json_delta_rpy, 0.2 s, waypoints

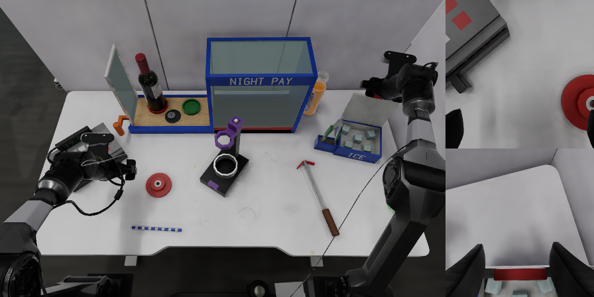R 552 -462 177, 51 -12 -85, -25 -97 -1, 52. L 308 311 120, 34 0 -94, 1 -100 1, 99. Camera -4 -9 855, 47 2 -88, 2 -100 -1

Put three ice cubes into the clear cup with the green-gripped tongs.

{"right": {"position": {"x": -86.8, "y": 52.5, "z": 22.8}, "rotation": {"roll": -9.1, "pitch": -5.3, "yaw": -6.5}}, "left": {"position": {"x": 0.4, "y": -0.2, "z": 0.0}, "rotation": {"roll": 0.2, "pitch": 0.2, "yaw": 0.4}, "grip": 1.00}}
